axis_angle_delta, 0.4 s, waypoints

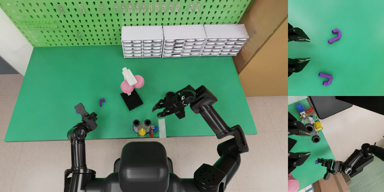R 390 -74 321, -23 76 -61, 44 64 63, 39. L 461 376 64, 51 25 -82, 58 -81 11, 38. Camera 28 -7 1248, 45 0 -89, 0 -100 0

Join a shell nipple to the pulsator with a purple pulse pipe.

right position: 0.6 -1.4 2.8; rotation: -0.29 -0.77 0.58 13.1; gripper: 3.9
left position: 5.7 6.5 -1.3; rotation: 0.05 0.27 0.96 26.8; gripper: 3.8
